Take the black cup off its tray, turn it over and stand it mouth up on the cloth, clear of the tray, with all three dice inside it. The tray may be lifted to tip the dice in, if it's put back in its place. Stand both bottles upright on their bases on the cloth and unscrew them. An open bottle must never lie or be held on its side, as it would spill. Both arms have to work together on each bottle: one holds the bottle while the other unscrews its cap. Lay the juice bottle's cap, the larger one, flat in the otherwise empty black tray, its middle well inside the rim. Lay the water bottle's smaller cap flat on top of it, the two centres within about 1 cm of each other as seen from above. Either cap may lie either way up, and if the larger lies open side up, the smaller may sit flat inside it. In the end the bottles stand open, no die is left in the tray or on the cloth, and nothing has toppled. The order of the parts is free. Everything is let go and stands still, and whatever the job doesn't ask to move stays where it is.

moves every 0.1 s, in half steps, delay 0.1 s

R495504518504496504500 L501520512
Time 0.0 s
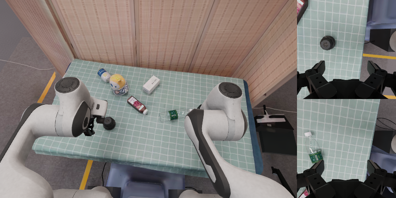C561 R564688317501600500500500400085e563603198 L441687318498600500495500400085e438603200

R492510535508492508500 L501538524
R489518549511490511500 L500560538
R487518551511488513500 L500562540
R487514549511488513500 L500554536
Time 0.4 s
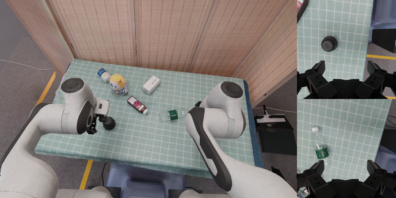C561 R563690324495600507506507400085e565601202 L441695323498600499495499400085e439600207

R487512549511490511500 L500552536
R487514553513488511500 L500556538
R487514551511488511500 L500556538
R489516549511490513500 L500556538500500498500
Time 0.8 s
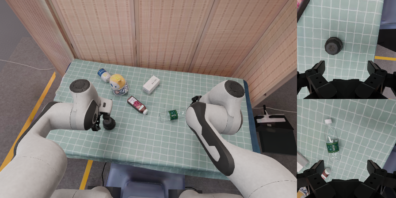C561 R560693334486598515514517402085e568598210 L441707330499600500495499400085e439597221

R487512551513488513500 L498554538
R487514549513488511500 L498554536
R487514549511490511500 L500558534
R487512551511488513500 L502556532
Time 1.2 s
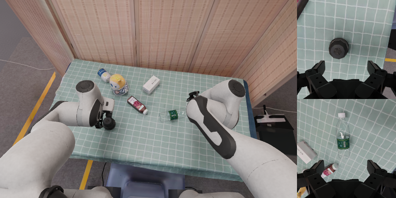C561 R558696344476595522520527406085e570596219 L441719337499600499495499400085e439595236

R489512549511488511500 L502554528
R494508530506494508500 L501534520
R493506522504496506500 L501526512
R493504522506494506500 L500526506
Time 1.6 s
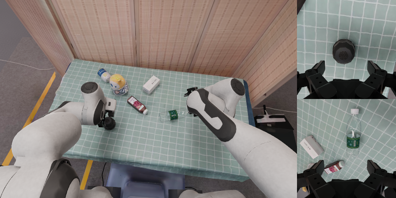C561 R556698352469591526524534409085e571596228 L441729342499600499495499400085e439596248

R493508526506494506500 L500532504
R495508522504496506500 L500528506
R495504516502498504500 L500518506
R497502514502498504500 L500516504
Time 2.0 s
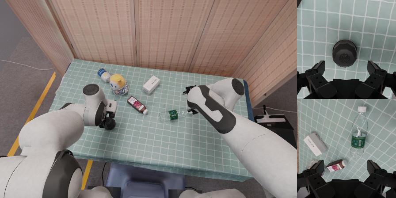C561 R555699357465589528526538411085e571595232 L441734343499600499495499400085e439597252

R495504512502496502500 L500516504
R497504512504496504500 L500516504
R499502512 L500514504
R499502510 L500512504
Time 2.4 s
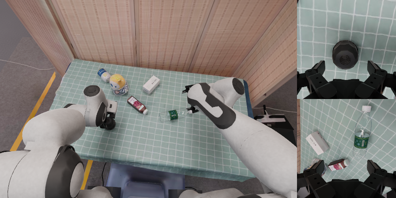C561 R554700359462588529527540412085e571595234 L441737343499600499495499400085e439597255

R498502508 L500506504
R498502504
hold
hold
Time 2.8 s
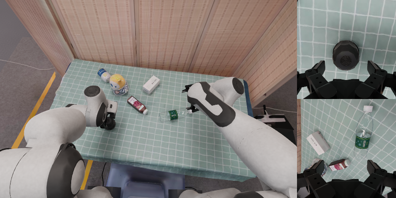C561 R554700360462588529527540412085e570595235 L441738343499600500495500400085e440598257

hold
L500516502
L500530502
L500542502
L500538502
L500528502
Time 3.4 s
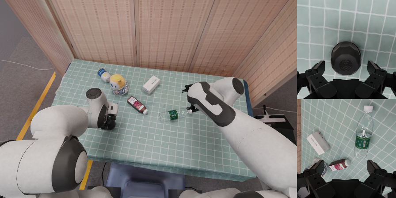C561 R554700360462588529527540413085e570595236 L441744343499600499495499400085e440600262

L500522502
L500518500
L500516500
L500514500
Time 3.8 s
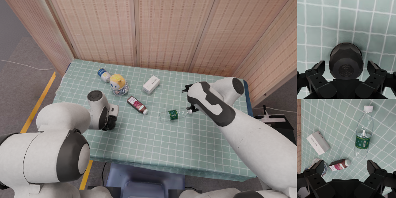C561 R554700360462588529527540413085e570595236 L441749344499600499495499400085e440601267

L500514502
L500516502
L500514502
L500508500
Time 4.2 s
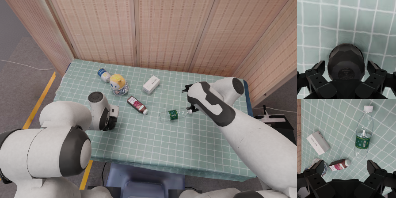C561 R554700360462588529527540413085e570595236 L441752344499600499495499400085e440602269

hold
hold
hold
R490502499504494506500 L500498500500500498460
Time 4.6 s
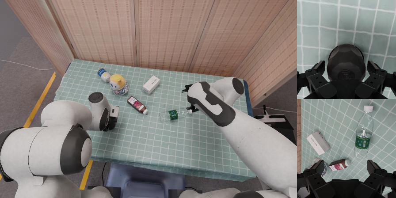C561 R554700360462588529527540413085e571595236 L441753344499600499495499400085e440603270

R482506497509490510500 L500498500500500498460
R474512495515488513500 L498498500500500498460
R468514494517486515500 L500498498500500500460
R461514492517484517500 L500474498500500500460
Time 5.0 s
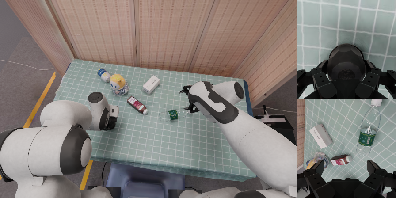C561 R550701359453582532530549418085e571596236 L441753344500600500495500400070e440602269

R466514494517484517500 L502448498500500500460
R468514496519484517500 L508432500499500484460
R466514494519484517500 L516442497498500468490
R463514492517484517500 L522462501498502458490
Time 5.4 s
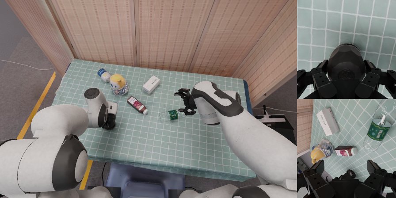C561 R542704358439571535533563430085e572596239 L443742344507600500496500400070e439599262

R464514494517484517500 L528466504498502460490
R466514494517484517500 L541468510498502458490
R466514494517484517500 L543470508498500460490
R466512494517484517500 L541478508498500460490
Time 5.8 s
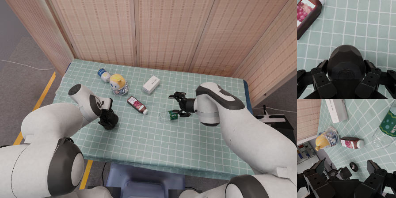C561 R534707356427558535532575443085e570596244 L449735345536593497495499400070e438599259

R466514496517484517500 L541480510500500460490
R466514494517484517500 L541480512500500460490
R466514494517484517500 L539480512500500462490
R466512494517484517500 L543478512500502462490
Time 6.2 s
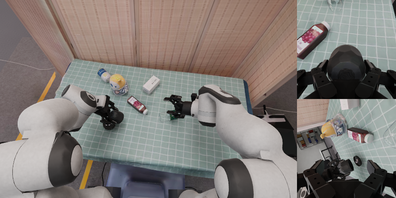C561 R526710355416544532528586457085e566598252 L458731346561579496495499400070e436600263

R466512494517484517500 L543478512500500460490
R468514494517484517500 L539478512500500460490
R466514494515484517500 L537478510500500460490
R466514494515484517500 L539478512498500462490
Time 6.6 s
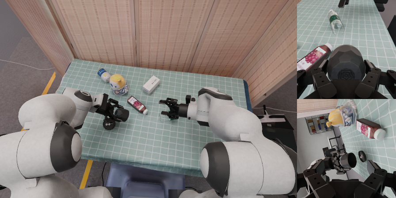C561 R519712353408529526521594472085e560601263 L467726348581559495495499400070e433603270

R464512494517482517500 L541478512500500462490
R466510494517482517500 L541476514500500462490
R466508496515484517500 L541476512500500460490
R464506498515484517500 L539478512500500460490
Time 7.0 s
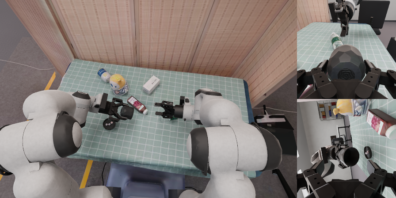C561 R511714352402514516512598487085e555608275 L476721350594534494494499400070e430607278

R466504496515484517500 L535480512500498464490
R478504499509490512500 L521486509501498478490
R484502501502496506500 L514488507501500486490
R480496499502498502500 L514484507501500488490
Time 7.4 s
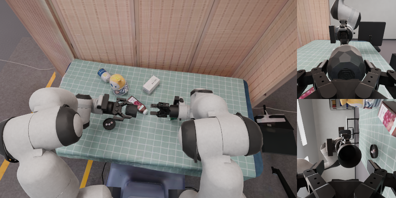C561 R505716352400504508503600497085e552614283 L482718351599513494494499400070e428613285

R476496497502496504500 L516490507501498486490
R482502499 L512494505501498490490
R488502499500498502500 L508492504501500490490
R488500499 L508490508502500492490
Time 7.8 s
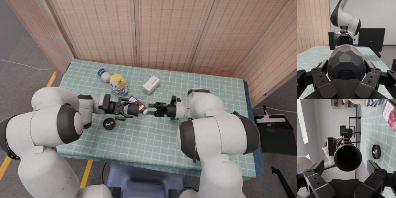C561 R501715352400502507502600499085e551615283 L485717352600506494494499400070e427615287

R484498499502498502500 L510492507500498492490
R484500499502498502500 L510494505500498492490
R490502499 L504494502502500494490
hold
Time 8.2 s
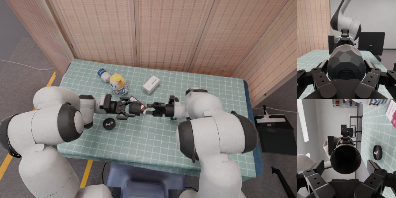C561 R498715352400501505501600501085e550615284 L487715352600501494494499400070e427616289

L498498502
hold
hold
hold
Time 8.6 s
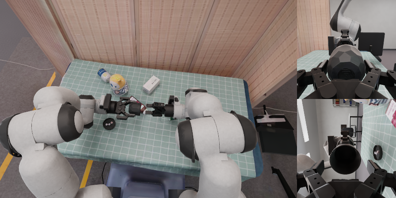C561 R498715352400501505501600500085e550615284 L487715352600500494494500400070e426616289

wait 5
R488498499
R474498497
R464500500
R466502504
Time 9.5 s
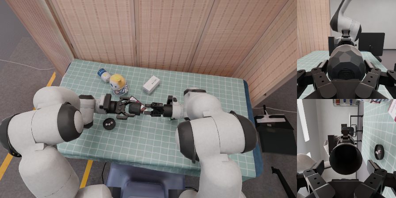C561 R495715351400500505500600500085e549615283 L487715352600500494494500400070e426616289

R476502503
R486500505
R488500505
R486500505
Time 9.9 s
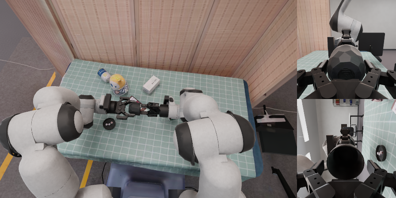C561 R490715351400500505500600500085e548615283 L487715352600500494494500400070e426616289

R482502503
R482502503
R484502505
R488500505
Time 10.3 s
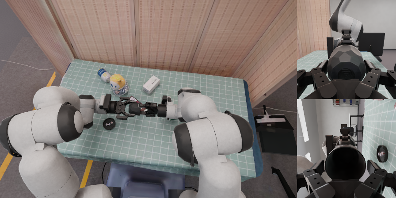C561 R487715352400500505500600500085e547615283 L487715352600500494494500400070e426616289

R494502504
hold
hold
hold
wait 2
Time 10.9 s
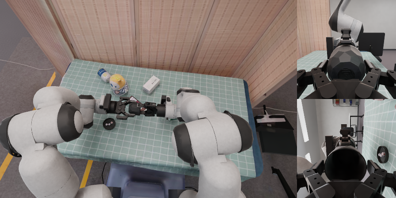C561 R486715352400500505500600500085e547615283 L487715352600500494494500400070e426616289

hold
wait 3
R500500500500500500460
R500500500500500500460
R502500500500500500460
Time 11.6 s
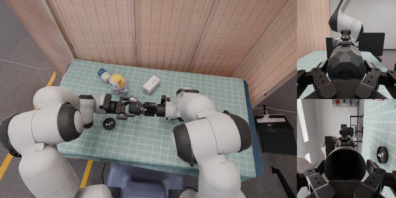C561 R486715352400501505501600500078e546615283 L487715352600500494494500400070e426616289

R502500500500500500460
R500500500500500500460
R500500500500500500460
R500500500500500500460
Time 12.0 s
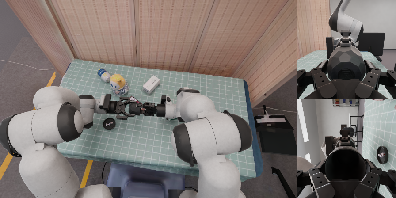C561 R486715352400501505501600500072e546615283 L487715352600500494494500400070e426616289

hold
L500498500500500500515
R502500500 L500498500500500500515
L500498500500500500515
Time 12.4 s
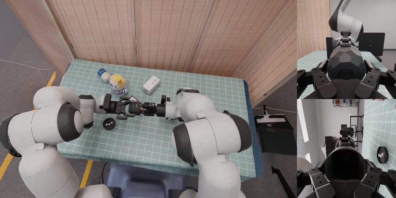C561 R486715352400501505501600500072e546615283 L487715352600500494494500400073e426616289

L498502502500498500508
L476502501
L454502503
R505506486500498498490 L432502502500500508500
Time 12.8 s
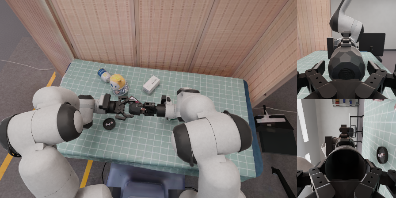C561 R486715352400501505501600500072e546615283 L484715353600500495495500400085e426616289

R510512473500498494490 L426504502499502516500
R511510477 L458502500499502514500
R493506480499502482490 L472500500501502520500
R477514475498500468490 L474510497502500530500
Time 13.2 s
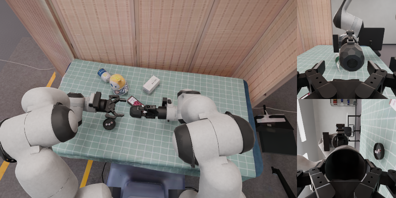C561 R488718349400505505505600500072e547613280 L472715353599509495495500400085e423614285

R466514466498500460490 L460506498502500536500
R470512468498500462490 L457504492500500534500
R476518473498500464490 L462514494500500534500
R474516473498500464490 L462514494502500534500
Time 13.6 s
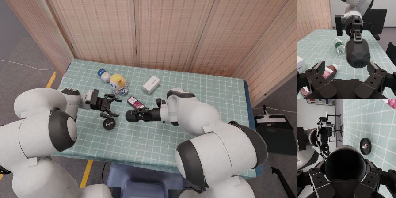C561 R482721343405532505532595498072e547606268 L464717353594533495494500400085e427608278

R472516472498500462490 L462510494502500534500
R474516471498500462490 L460510494500498534500
R474516471498500462490 L460514494500498534500
R476518473498500462490 L462512494502500534500
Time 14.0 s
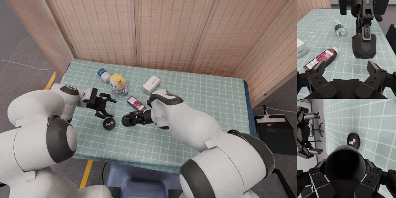C561 R476725337418556504556583497072e547602260 L456719353583555496495500400085e430604271

R474514473498500462490 L460510494502500534500
R475514475498500462490 L460512494500500536500
R475514475498500462490 L459512492500500536500
R476514473498500462490 L460510494502500534500
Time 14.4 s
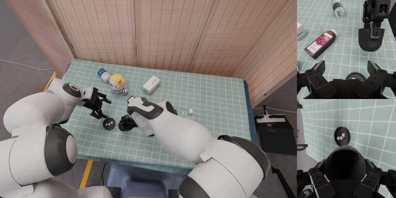C561 R471729331436577503577564496072e544601255 L447721352567574496495500400085e432601264

R477516475498500462490 L458510494502500534500
R477518477498500462490 L456512495502498534500
R477518479500500462490 L460510494502498534500
R479518479500502462490 L460510494502500534500
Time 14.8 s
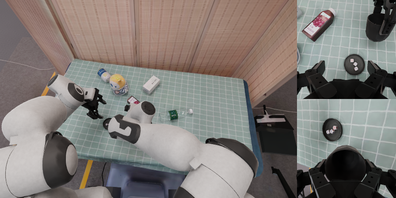C561 R465733325460591501591540496072e539602253 L438724352546589498495500400085e434599259

R483524483500502462490 L458510494500500536500
R487532489498500462490 L458510496500500536500
R494538496498500462490 L460510494502500534500
R496536500500500466490 L464506496502498530500
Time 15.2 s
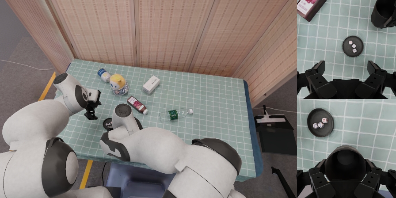C561 R462739321486599500599514495072e532605253 L430726351523597498494499400085e436598256

R496522502501500478490 L474504495501498520500
R498518502500500492490 L480504499501500514500
R502518504 L480504499503500512500
R502520502 L480504497503500510500
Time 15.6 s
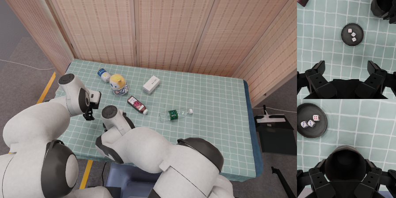C561 R462744321500600500600500495072e525609254 L424727350509600499495499400085e436597255

R496518500 L484502497500500508500
R496514498 L486500499500500508500
R498512502500500500490 L486500501500500508500
R498514502 L486502499500500506500
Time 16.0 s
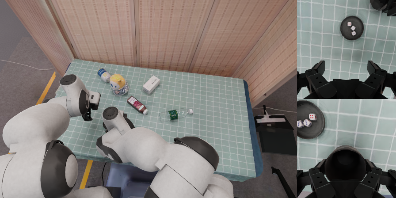C561 R462748321500600500600500495072e523610255 L421727350503600499495499400085e436597255

R496514500 L486504499500500506500
R498508500 L490502501
R498506500 L496502502
R498506500
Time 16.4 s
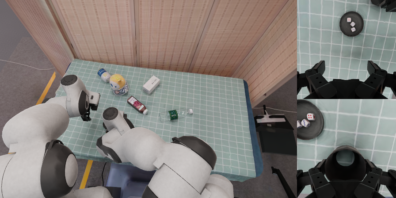C561 R462749321500600500600500495072e522611256 L419728350500600499494499400085e436597255

R498506500
R498506500
R498506500
R498506500
R498506500
R498506500
R498506500500500500514 L500500500502500500460
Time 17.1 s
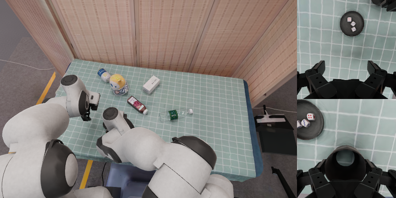C561 R462749321500600500600500495072e522611256 L419728350500600499495499400085e436597255

R498506500500500500513 L500500500502500500460
R498506500500500500513 L500500498500500500460
R498502500500500500508 L502498498500500500460
R496472500 L502498498500500500468
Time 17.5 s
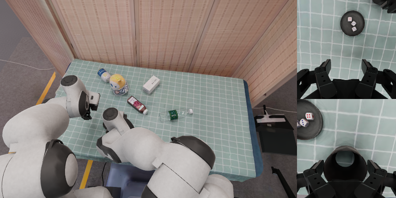C561 R462750321501600500600499495085e522611256 L419728350500600500495500400057e436597255

R500448500 L502498498500500500477
R511432511502494502500 L508502496500494500487
R523436521504488502500 L516508493500488500500
R527450522504488502500 L520510493500488500500
